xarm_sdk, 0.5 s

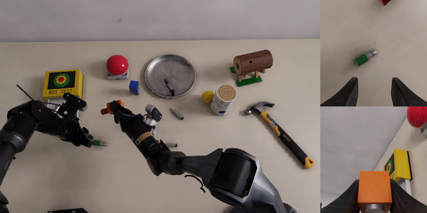R 341 133 156, 79 60 -9, 9 -26 -96, 28. L 258 233 132, 10 -31 -95, -58 -79 20, 37. Camera 1 1 876, 43 0 -90, -2 -100 0
right.set_servo_cartesian([341.3, 133.3, 156.1, -95.1, -14.8, -51.6])
right.set_gripper_position(238)
left.set_servo_cartesian([258.1, 232.8, 132.2, 168.1, -14.7, -33.0])
left.set_gripper_position(318)

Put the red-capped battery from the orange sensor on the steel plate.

right.set_servo_cartesian([341.2, 133.4, 156.3, -95.2, -14.9, -51.5])
right.set_gripper_position(144)
left.set_servo_cartesian([292.5, 231.7, 134.4, 171.8, -23.4, -56.7])
left.set_gripper_position(329)
